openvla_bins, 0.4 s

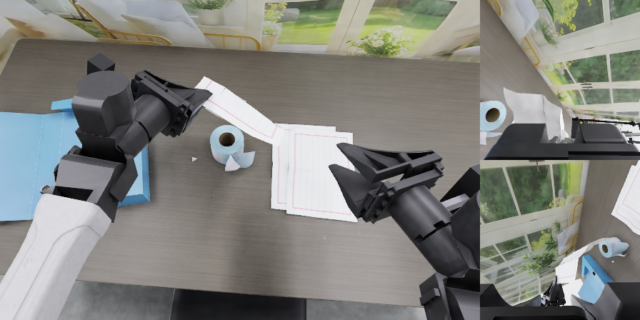R 147 0 450, -36 -70 61, -4 67 74, 43. L -60 -109 537, 40 -64 66, 41 -52 -75, 7. Camera 749, 0 -43 -90

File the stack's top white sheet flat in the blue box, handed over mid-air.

137 135 121 128 128 128 150 89 128 132 128 128 111 0
